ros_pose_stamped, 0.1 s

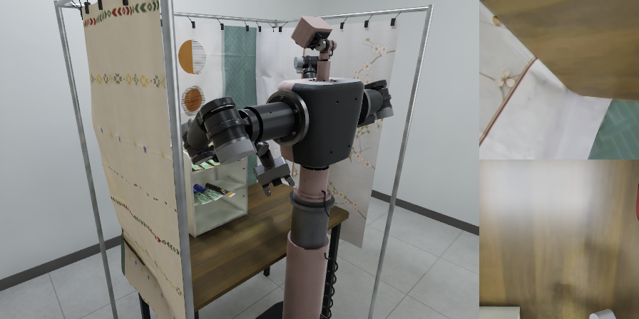R 338 -428 330, 0 -1 -100, -100 1 0, 105. L 305 -162 168, 33 -64 -70, 58 72 -39, 106. Camera -596 848 805, 72 -60 -34, -64 -77 0
right_pose: {position: {x: 0.3377, y: -0.4276, z: 0.3304}, orientation: {x: 0.704, y: -0.710, z: 0.003, w: 0.001}}
right_gripper: {position: 0.1046}
left_pose: {position: {x: 0.3047, y: -0.1621, z: 0.1683}, orientation: {x: 0.239, y: 0.890, z: -0.288, w: 0.261}}
left_gripper: {position: 0.1060}

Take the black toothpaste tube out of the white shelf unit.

right_pose: {position: {x: 0.3378, y: -0.4277, z: 0.3304}, orientation: {x: 0.704, y: -0.710, z: 0.003, w: 0.001}}
right_gripper: {position: 0.1060}
left_pose: {position: {x: 0.3116, y: -0.1377, z: 0.1744}, orientation: {x: 0.200, y: 0.913, z: -0.251, w: 0.253}}
